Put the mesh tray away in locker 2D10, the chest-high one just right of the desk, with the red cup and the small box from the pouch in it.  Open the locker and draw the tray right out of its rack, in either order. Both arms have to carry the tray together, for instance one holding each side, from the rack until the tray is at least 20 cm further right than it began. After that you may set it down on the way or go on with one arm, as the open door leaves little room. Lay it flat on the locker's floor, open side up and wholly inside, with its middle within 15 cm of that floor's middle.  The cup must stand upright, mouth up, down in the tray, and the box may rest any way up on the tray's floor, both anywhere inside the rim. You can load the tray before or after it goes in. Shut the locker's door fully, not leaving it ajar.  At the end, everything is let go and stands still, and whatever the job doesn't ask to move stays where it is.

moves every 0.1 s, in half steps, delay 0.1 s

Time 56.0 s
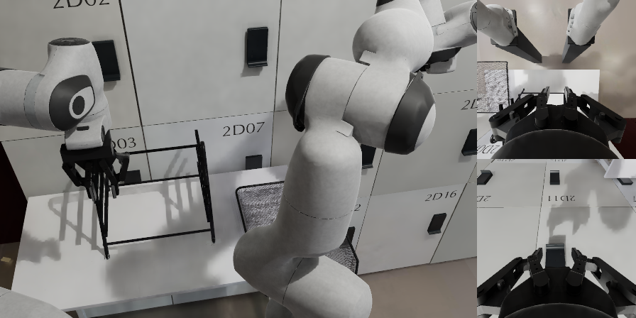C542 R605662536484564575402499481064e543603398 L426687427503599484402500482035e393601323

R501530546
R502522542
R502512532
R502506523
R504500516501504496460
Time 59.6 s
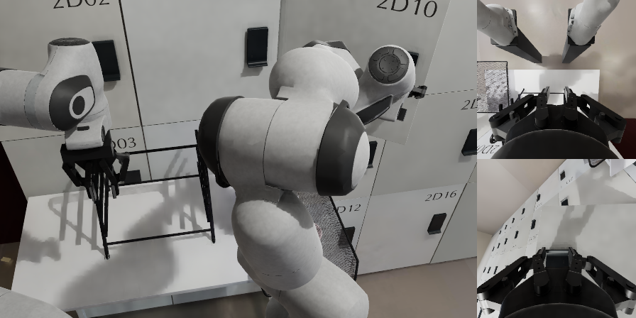C542 R595667496535564569411501545049e512598368 L426687427503599484402500481035e393601324

R451504432501528502490
R455504441501524504490
R459504448501522504490
R460504453499520504490
R463504458499518504490
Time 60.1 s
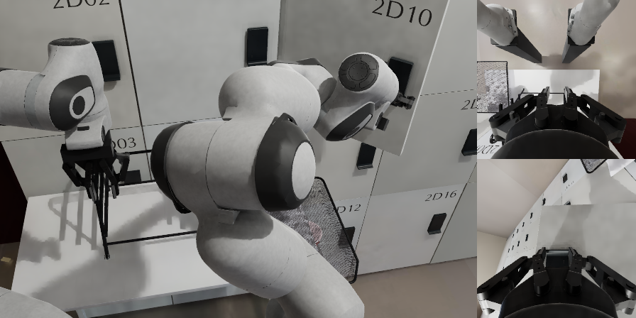C542 R589667487545563563418501557049e495603363 L426687427503599484402500481035e393601324

R465504460499516504490
R468504463499514504490
R468504465499514504490
R470504465499514504490
R469504467500514502490
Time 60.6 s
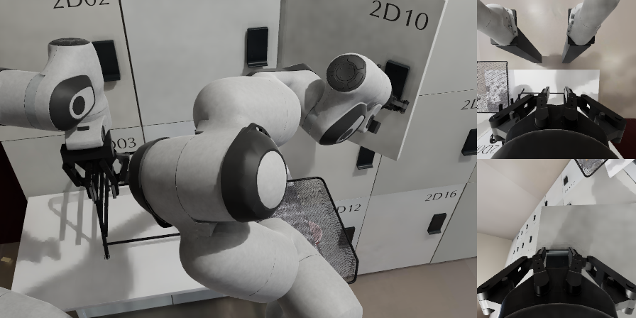C542 R586667483548564561421501562049e487607361 L426687427503599484402500481035e393601324

R472506470501512502490
R475506475501510502490
R479506478500510502490
R482506481500508502490
R482506481500508502490
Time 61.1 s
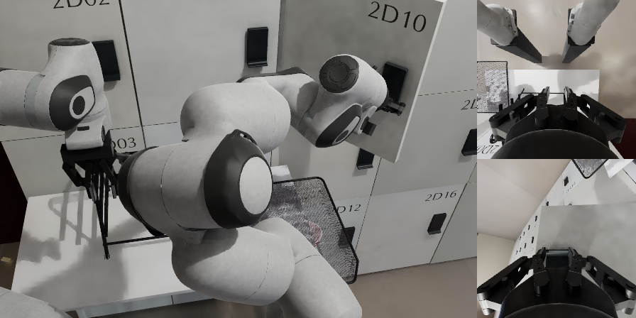C542 R584667482550563559423500564049e484609360 L426687427503599484402500481035e393601324

R484506482500508502490
R484506482500508502490
R484506483500508502490
R484506483500508502490
R484506482500508502519
R484506482500508502519
R484506483500508502519
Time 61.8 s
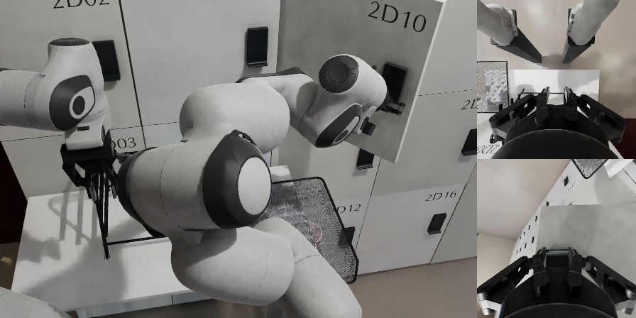C542 R584667482550563559423500564049e483609360 L426687427503599484402500481035e393601324

R484504482500506502514
R491500479
R496498476
R496498476
R496498476
R496498476
R496498476
R496498476
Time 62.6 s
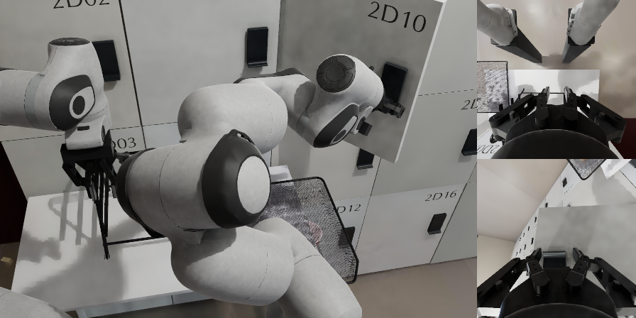C542 R583668482549564559423499564068e483610360 L426687427503599484402500481035e393601324

R498498477
R486496451500496494500
R475494430499488487500
R472496431499484487500
R482500432499474479495
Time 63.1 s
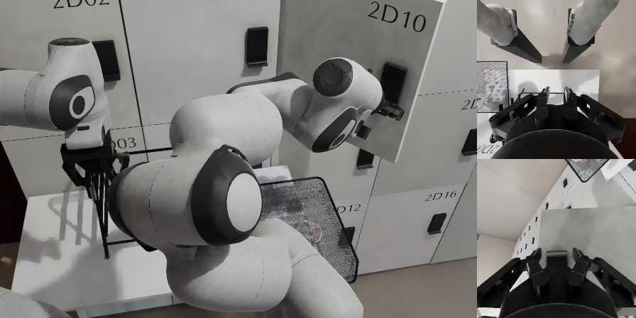C542 R581666477549563560423500564068e481612354 L426687427503599484402500481035e393601324

R499504438500464475495
R518510447502458469491
R530518456502454469495
R534526465500452469491
R534528473498452468495
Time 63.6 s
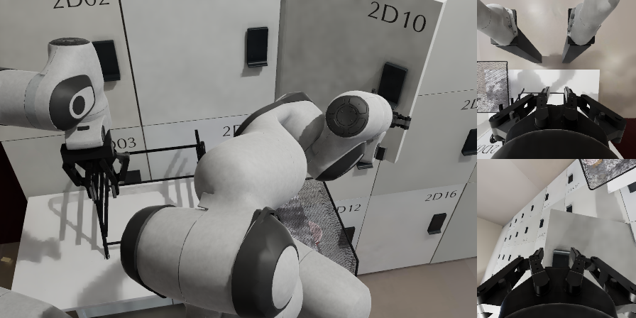C542 R581665466544554572411511545059e492614334 L426687427503599484402500481035e393601324

R536528478498454467491
R538524479498454467500
R537520474499456465491
R535516470501454465500
R534508465503454464492
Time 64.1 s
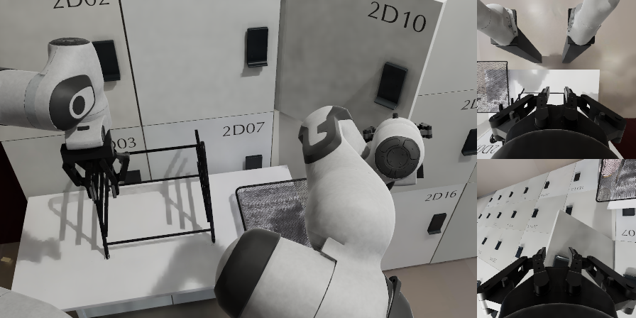C542 R588669462529548583405528517047e520616319 L426687427503599484402500481035e393601324

R532504465505454464500
R532502465506454467491
R534498465506454467495
R538496471507454465491
R544496474507454465500
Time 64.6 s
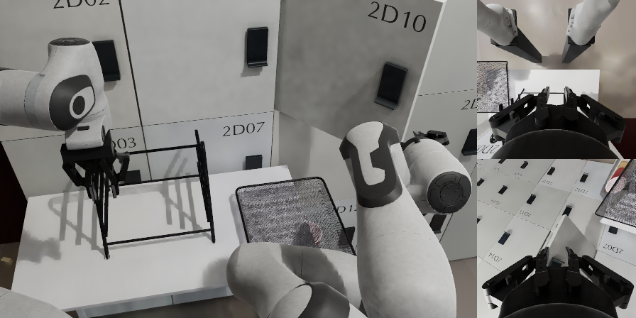C542 R593672456511543589411545489036e530628307 L426687427503599484402500482035e393601324

R548498481505456464492e539526485
R550500488505456464500e548514498
R554502497503456464492
R557504502503456464500
R559508511501458463493
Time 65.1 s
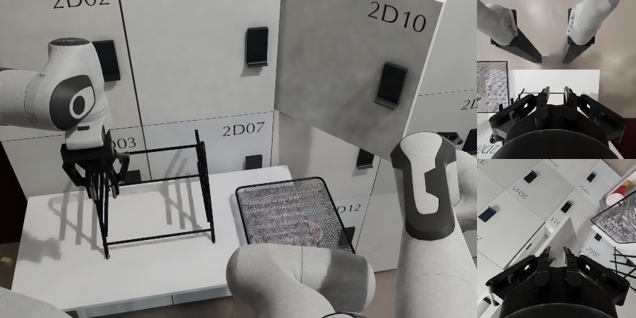C542 R597672453491539592429562467026e537636303 L426687427503599484402500482035e393601324

R562512516501458463500
R564514525499458463494
R564518531499458463500
R567520536497458462494
R570522541498458460500
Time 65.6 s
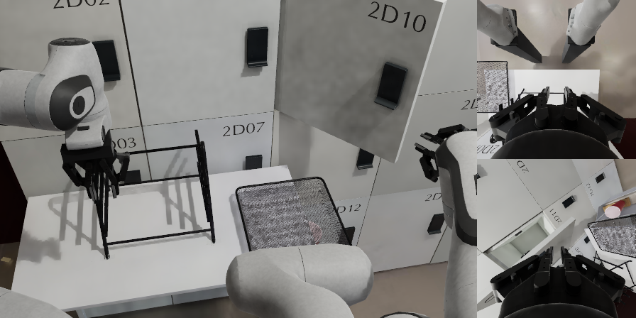C542 R601673457471538588453574452018e553639305 L426687427503599484402500482035e393601324

R572522543496460460493
R574522543496460458500
R574522543494460457493
R574522542494458457500
R574520542497458456494
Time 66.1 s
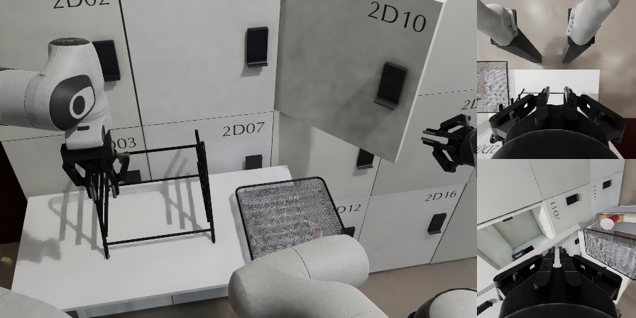C542 R607676464454542578483582445009e571641315 L426687427503599484402500482035e393601324

R574518542497458456500
R567514544499460456494
R561512544499460456500
R541510550499458454500
R525508554499458454500
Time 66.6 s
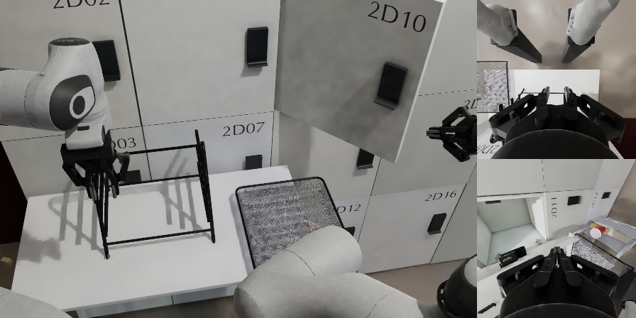C542 R612679472443551564514583447002e585642329 L426687427503599484402500482035e393601324

R498504555501462457500
R477502556500466459500
R473502549501472463498
R464502534501474465498
R461500523500476467498
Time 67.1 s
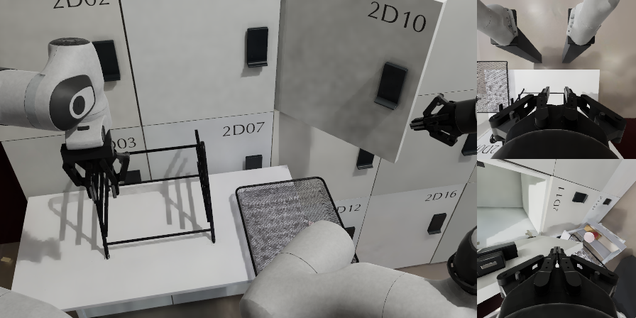C542 R604682482438560551540580455002e591641341 L426687427503599484402500482035e393601324

R469496500501484471498
R478496482502490478498
R481498460501496482498
R479500443500500484498
R469502428502502484498
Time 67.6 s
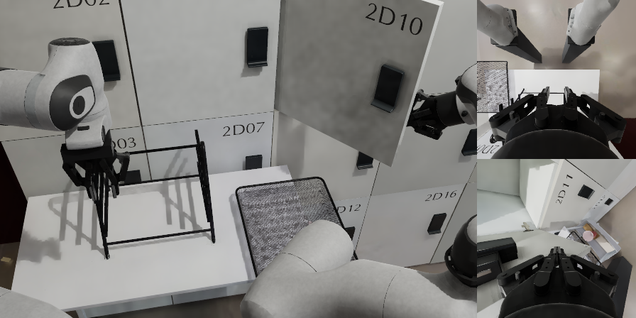C542 R596681484437564545549577459002e591639344 L426687427503599484402500482035e393601324

R456502421502502484498
R456504429502502486498
R449504433503504488498
R445504441505504489498
R440502443504504491498
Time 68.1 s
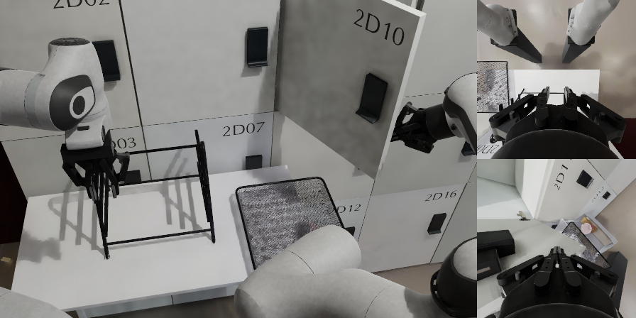C542 R585682469439567542552574458002e582636330 L426687427503599484402500482035e393601324

R431500445506504493498
R426496448507506496498e439518423
R422494451509508498498
R441492464508508500498
R438492468508508500498
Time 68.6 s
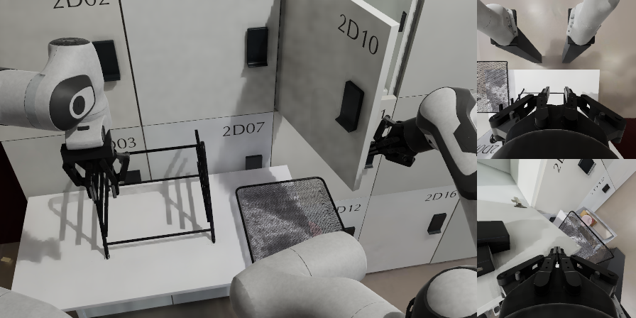C542 R572683459441569541555572458002e572636319 L426687427503599484402500482035e393601324

R435492471508508500498
R425492471508508500498
R440492476508506500498
R436492477508506500498
R438492482508508500498
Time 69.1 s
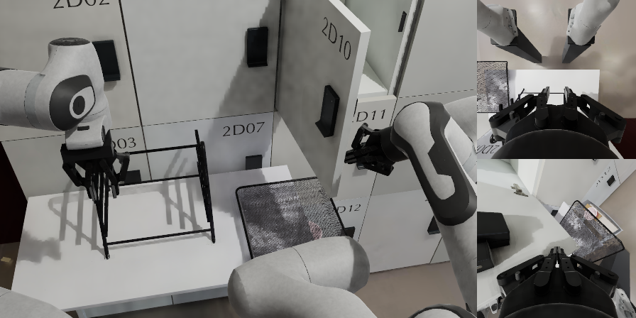C542 R559683452441569541555572459002e565641310 L426687427503599484402500482035e393601324

R440492485508508500498
R445492488508508502498
R465492493508508502498
R472490497507508504498
R477490500505508503498
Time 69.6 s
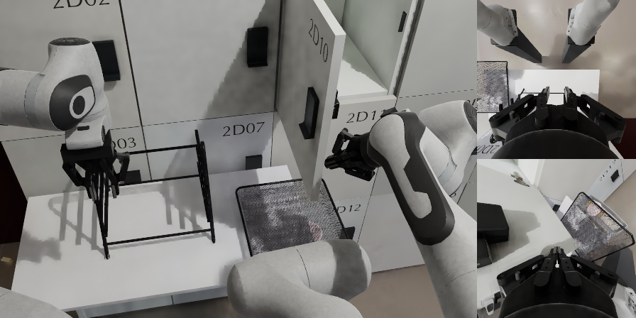C542 R548683449441570542556572459002e560645305 L426687427503599484402500482035e393601324

R477490502505508503498
R479490503505508503498
R479490503505508503498
R481490501505508503498
R481490501505508503498
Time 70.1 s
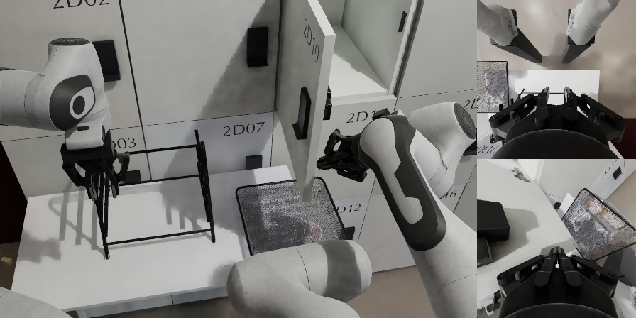C542 R544683448441570542556572459002e559647304 L426687427503599484402500482035e393601324

R483490502507508504498
R489492503507508504498
R495492505507508504498
R499492506505508503498
R500490506505506503498
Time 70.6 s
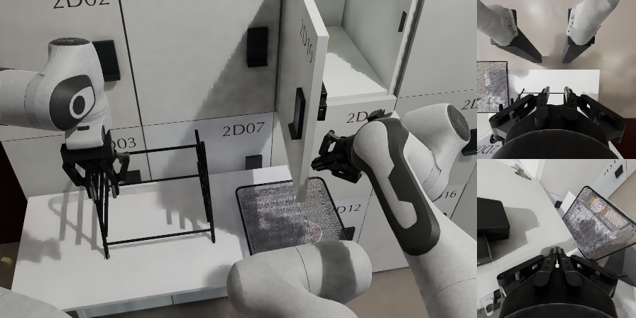C542 R541683447441569542556572459002e558648303 L426687427503599484402500482035e393601324

R502490507505506503498
R502490507505506503498
R502490507505506503498
R502490507505506503498
R502490507505506503498
R503494505504506501498
R503498503
hold
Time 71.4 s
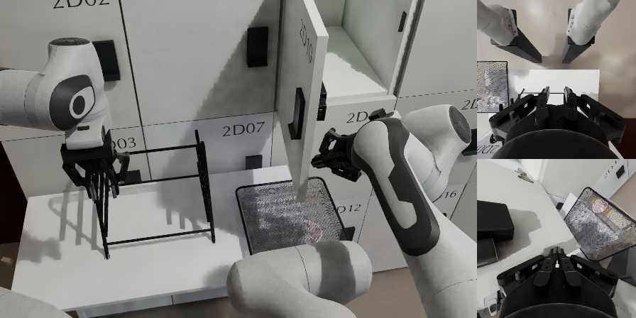C542 R542681448441568544554574459002e557648302 L426687427503599484402500482035e393601324

hold
hold
hold
hold
hold
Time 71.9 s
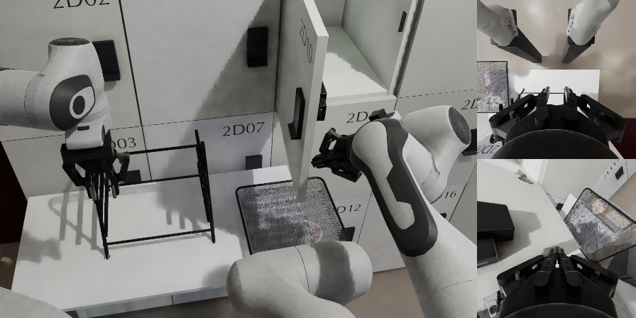C542 R542681448442568545554574459002e556648302 L426687427503599484402500482035e393601324

hold
R529510491
R556516481
R566520477
R582528469500498500498
R592536464
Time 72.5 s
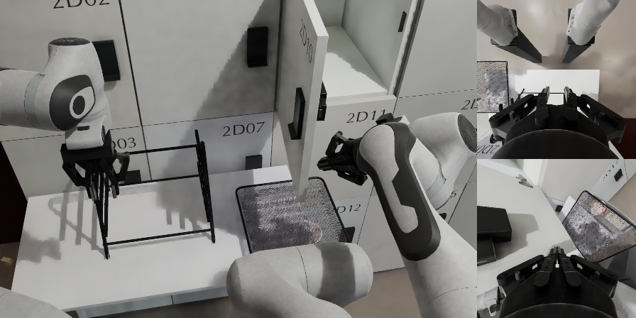C542 R546682447442566547552575460002e553649300 L426687427503599484402500482035e393601324

R587538466498496500498
R579554464501496504514
R570570462504496507505
R562582460504496509505
R553592456507496512504
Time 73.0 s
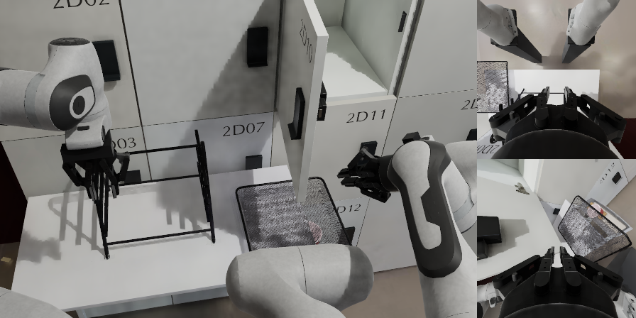C542 R558689441439561551548580463010e550652298 L426687427503599484402500482035e393601324

R544596456509496515508
R539600454510494517507
R533602453510494517506
R533604453510494519507
R533604453510496519508
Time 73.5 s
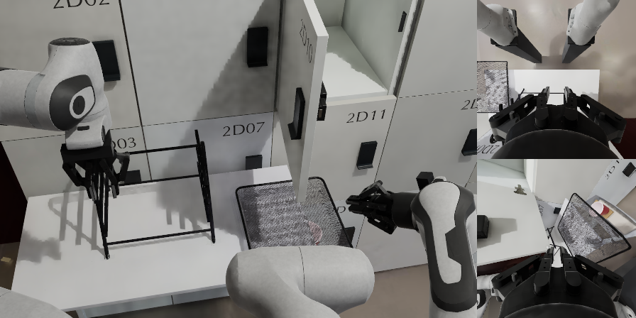C542 R563704435432547556538588472019e548658295 L426687427503599484402500482035e393601324

R535606451510496519508e520548495
R534608449510494519508e525552498
R533608451512494519508
R533608453512492519508
R532608456514492520508
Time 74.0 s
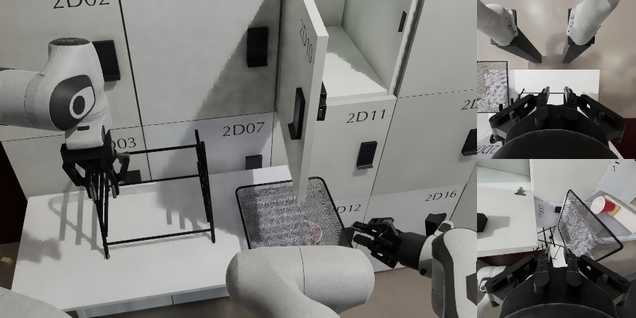C542 R567720427427530561525595482031e548665294 L426687427503599484402500482035e393601324

R531608460514490520508
R530612464514490520507
R525616465511490521507e567572521
R523614467512490519506e568566524
R514618470510490519500
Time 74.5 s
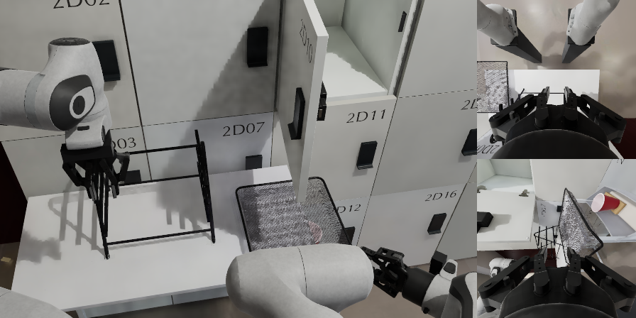C542 R571736421424514564512599493045e553674294 L426687427503599484402500482035e393601324

R508612475506490516500
R505602481504492516500e564546531
R504578484503492511500e559528529
R502570486502492509500
R500562485499492506500
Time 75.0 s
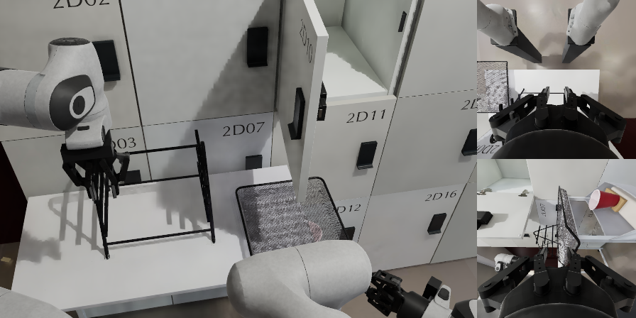C542 R571750419423503564504600500045e560682297 L426687427503599484402500482035e393601324

R500558484499492506500
R500556485499492506500e549504527
R500554485499492506500e550500529
R500552485497492505500
R500552484495492505500
